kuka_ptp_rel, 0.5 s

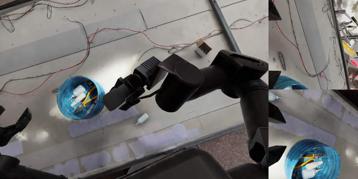R joints -49 -34 66 -141 8 70 74, 262 45 158, -12 48 -87, 93 36 7, 51. L joints 5 7 47 -129 -31 46 -90, 371 442 156, 74 -30 -60, -37 -93 1, 103. Camera 206 -7 755, 14 -5 -99, -30 -95 0

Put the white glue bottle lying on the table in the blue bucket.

R: PTP_REL {A1 17.63, A2 -25.08, A3 -8.01, A4 -11.54, A5 -4.29, A6 -15.09, A7 -5.69}
R: GRIP(61.3)
